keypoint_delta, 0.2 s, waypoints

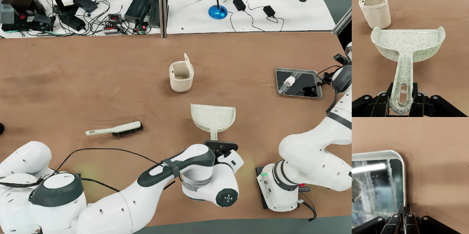R 889 1113 756, -43 90 5, 90 43 -9, 6. L 182 948 304, 7 71 70, 100 -1 -8, 28. Camera 1133, 1 90 43, 100 -1 0

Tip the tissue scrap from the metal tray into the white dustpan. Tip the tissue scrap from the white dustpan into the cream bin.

R504503503505503500494498501 L544516486486503496542502495
